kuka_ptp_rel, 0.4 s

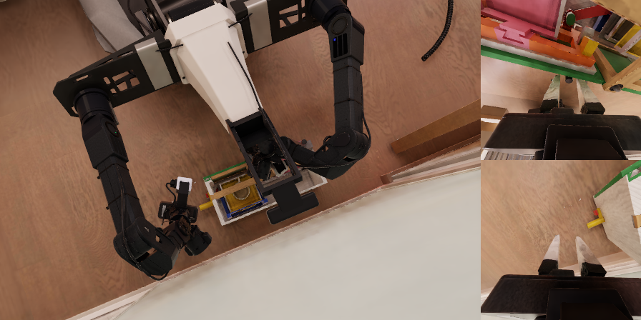R joints 17 92 -48 4 -12 -133, 206 -263 188, -32 -2 -95, 53 83 -20, 27. L joints -52 120 -60 -12 38 -54, 136 37 149, -16 -4 -99, 23 -97 0, 26. Camera 328 -115 1494, -13 6 -99, 42 91 0

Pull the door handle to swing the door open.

R: GRIP(26.6)
L: PTP_REL {A1 0.21, A2 0.15, A3 0.07, A4 -0.76, A5 -0.19, A6 0.28}
L: GRIP(0.0)
